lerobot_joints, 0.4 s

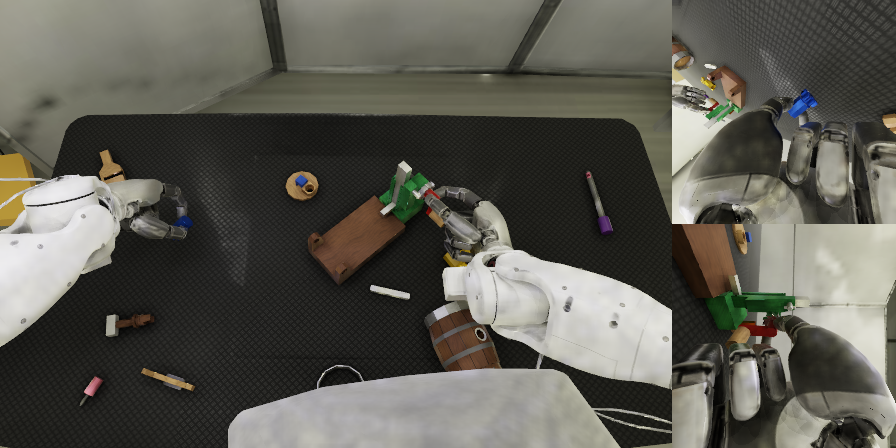R joints 74 -45 -16 93 9 -47 11, 551 -106 101, 61 77 -19, -51 57 65, 14, tips -37 -86 195, -35 -105 195, -18 -77 99, 1 -78 93, 19 -85 82. L joints 74 -62 0 79 -75 20 -13, 507 315 75, -11 -37 -92, 90 36 -25, 19, tips -44 84 194, -44 112 196, -21 74 101, -1 77 95, 18 83 84. Camera 176 52 786, 42 0 -91, 1 -100 0
{"right_j1.pos": 74.3, "right_j2.pos": -44.9, "right_j3.pos": -15.6, "right_j4.pos": 92.9, "right_j5.pos": 8.6, "right_j6.pos": -47.4, "right_j7.pos": 11.4, "right_grip.pos": 15, "right_thumb_x.pos": -36.7, "right_thumb_y.pos": -86.0, "right_thumb_z.pos": 195.0, "right_index_x.pos": -34.7, "right_index_y.pos": -104.6, "right_index_z.pos": 194.9, "right_middle_x.pos": -18.5, "right_middle_y.pos": -76.9, "right_middle_z.pos": 99.2, "right_ring_x.pos": 1.3, "right_ring_y.pos": -78.3, "right_ring_z.pos": 93.2, "right_little_x.pos": 19.1, "right_little_y.pos": -84.8, "right_little_z.pos": 82.0, "left_j1.pos": 73.7, "left_j2.pos": -62.0, "left_j3.pos": 0.3, "left_j4.pos": 79.1, "left_j5.pos": -74.9, "left_j6.pos": 19.7, "left_j7.pos": -13.1, "left_grip.pos": 20, "left_thumb_x.pos": -43.8, "left_thumb_y.pos": 84.2, "left_thumb_z.pos": 194.0, "left_index_x.pos": -44.0, "left_index_y.pos": 112.4, "left_index_z.pos": 196.0, "left_middle_x.pos": -21.0, "left_middle_y.pos": 74.2, "left_middle_z.pos": 101.4, "left_ring_x.pos": -1.0, "left_ring_y.pos": 76.8, "left_ring_z.pos": 94.7, "left_little_x.pos": 17.6, "left_little_y.pos": 83.0, "left_little_z.pos": 83.6}

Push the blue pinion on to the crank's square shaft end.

{"right_j1.pos": 74.3, "right_j2.pos": -44.9, "right_j3.pos": -15.6, "right_j4.pos": 92.9, "right_j5.pos": 8.6, "right_j6.pos": -47.4, "right_j7.pos": 11.4, "right_grip.pos": 0, "right_thumb_x.pos": -36.8, "right_thumb_y.pos": -85.8, "right_thumb_z.pos": 195.1, "right_index_x.pos": -34.7, "right_index_y.pos": -104.9, "right_index_z.pos": 195.0, "right_middle_x.pos": -18.5, "right_middle_y.pos": -76.9, "right_middle_z.pos": 99.2, "right_ring_x.pos": 1.3, "right_ring_y.pos": -78.3, "right_ring_z.pos": 93.2, "right_little_x.pos": 19.1, "right_little_y.pos": -84.8, "right_little_z.pos": 82.0, "left_j1.pos": 74.5, "left_j2.pos": -52.3, "left_j3.pos": -2.1, "left_j4.pos": 72.4, "left_j5.pos": -52.5, "left_j6.pos": 13.7, "left_j7.pos": -15.0, "left_grip.pos": 0, "left_thumb_x.pos": -43.8, "left_thumb_y.pos": 84.1, "left_thumb_z.pos": 194.0, "left_index_x.pos": -44.1, "left_index_y.pos": 112.4, "left_index_z.pos": 196.0, "left_middle_x.pos": -21.0, "left_middle_y.pos": 74.2, "left_middle_z.pos": 101.4, "left_ring_x.pos": -1.0, "left_ring_y.pos": 76.8, "left_ring_z.pos": 94.7, "left_little_x.pos": 17.5, "left_little_y.pos": 83.1, "left_little_z.pos": 83.5}
